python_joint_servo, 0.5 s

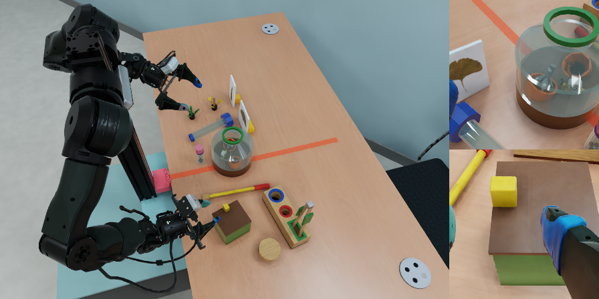R joints -38 47 -24 89 37 -7 36, 183 -211 115, 91 25 -34, 26 -96 0, 44. L joints 47 -31 -10 120 -20 -26 -2, 211 130 218, 77 -56 -31, -59 -81 0, 92. Camera 122 -561 922, 15 55 -82, 96 -27 0
right.servo_j([-0.659, 0.814, -0.416, 1.555, 0.638, -0.114, 0.634])
right.gripper.move(0.044)
left.servo_j([0.825, -0.548, -0.174, 2.092, -0.350, -0.456, -0.034])
left.gripper.move(0.092)

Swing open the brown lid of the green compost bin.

right.servo_j([-0.500, 0.749, -0.461, 1.465, 0.613, -0.081, 0.560])
